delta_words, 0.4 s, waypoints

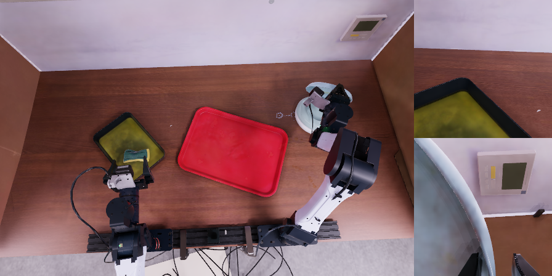R 496 738 496, 40 2 92, 1 -100 1, 17. L -254 725 206, -14 10 99, 99 1 14, 96. Camera 908, 0 93 37, 100 0 0

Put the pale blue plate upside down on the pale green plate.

R left 22 down 20 near 34 tipaway 0 open 1 L right 0 tipaway 0
